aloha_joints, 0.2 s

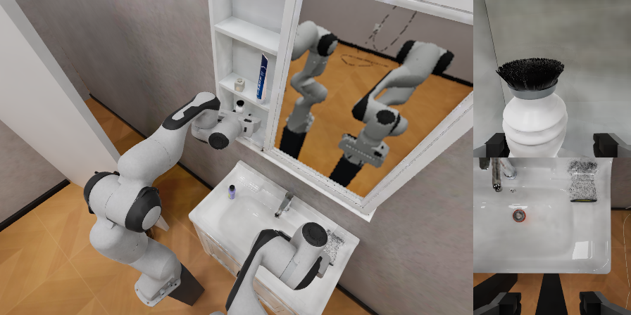R joints 1 -38 0 -155 0 118 45, 342 -215 328, 2 0 -100, 2 -100 0, 44. L joints 15 -3 -4 -114 89 172 -47, 658 290 510, 88 32 -36, 34 -94 -1, 64. Camera 49 -179 1224, 46 38 -81, 63 -77 0
[0.257, -0.048, -0.064, -1.994, 1.550, 2.997, -0.813, 0.83, 0.016, -0.665, -0.003, -2.702, 0.000, 2.057, 0.786, 0.56]

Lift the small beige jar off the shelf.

[0.248, -0.132, -0.061, -2.065, 1.433, 2.990, -0.700, 0.84, 0.027, -0.617, 0.010, -2.588, 0.010, 1.970, 0.798, 0.71]
